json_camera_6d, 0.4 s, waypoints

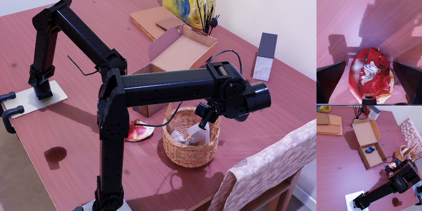R 138 -32 965, -11 -17 98, 47 -88 -10, 51. L -137 77 1206, -1 80 60, 12 -59 80, 87. Camera 854, 0 -77 -64
{"right": {"position": [0.138, -0.032, 0.965], "rotation": [-0.878, -0.446, -0.174, 0.466, -0.879, -0.100], "gripper": 0.051}, "left": {"position": [-0.137, 0.077, 1.206], "rotation": [-0.992, -0.083, 0.092, 0.123, -0.592, 0.796], "gripper": 0.087}}

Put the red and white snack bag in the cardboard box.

{"right": {"position": [0.138, -0.032, 0.964], "rotation": [-0.878, -0.445, -0.173, 0.466, -0.879, -0.100], "gripper": 0.050}, "left": {"position": [-0.125, 0.082, 1.210], "rotation": [-0.993, -0.078, 0.083, 0.113, -0.594, 0.796], "gripper": 0.088}}
